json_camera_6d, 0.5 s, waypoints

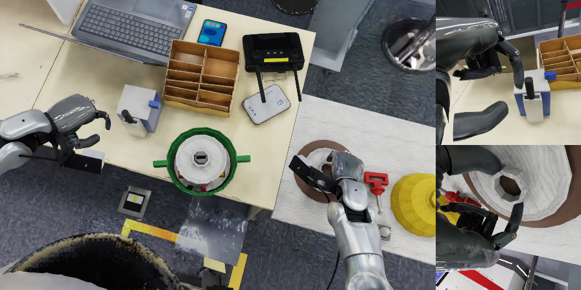R 317 74 1002, 0 29 96, 23 -93 28, 44, tips 70 123 85, 20 168 114, 8 114 53, -11 115 52, -33 111 53. L -279 -31 837, 35 30 89, -73 68 6, 24, tips 46 -113 92, 15 -139 115, -6 -101 57, -21 -103 55, -45 -99 55. Camera 1002, 0 -29 -96
{"right": {"position": [0.317, 0.074, 1.002], "rotation": [-0.972, -0.225, 0.065, 0.234, -0.931, 0.279], "gripper": 0.044, "thumb": [0.070, 0.123, 0.085], "index": [0.020, 0.168, 0.114], "middle": [0.008, 0.114, 0.053], "ring": [-0.011, 0.115, 0.052], "little": [-0.033, 0.111, 0.053]}, "left": {"position": [-0.279, -0.031, 0.837], "rotation": [0.583, 0.669, -0.460, -0.732, 0.679, 0.059], "gripper": 0.024, "thumb": [0.046, -0.113, 0.092], "index": [0.015, -0.139, 0.115], "middle": [-0.006, -0.101, 0.057], "ring": [-0.021, -0.103, 0.055], "little": [-0.045, -0.099, 0.055]}}

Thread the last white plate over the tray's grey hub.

{"right": {"position": [0.303, 0.063, 0.969], "rotation": [-0.984, -0.177, 0.023, 0.176, -0.948, 0.264], "gripper": 0.000, "thumb": [0.070, 0.123, 0.086], "index": [0.020, 0.168, 0.114], "middle": [0.008, 0.114, 0.053], "ring": [-0.011, 0.115, 0.052], "little": [-0.033, 0.111, 0.053]}, "left": {"position": [-0.279, -0.031, 0.837], "rotation": [0.583, 0.669, -0.460, -0.732, 0.679, 0.059], "gripper": 0.027, "thumb": [0.045, -0.113, 0.092], "index": [0.015, -0.139, 0.114], "middle": [-0.006, -0.101, 0.057], "ring": [-0.021, -0.103, 0.055], "little": [-0.045, -0.099, 0.055]}}
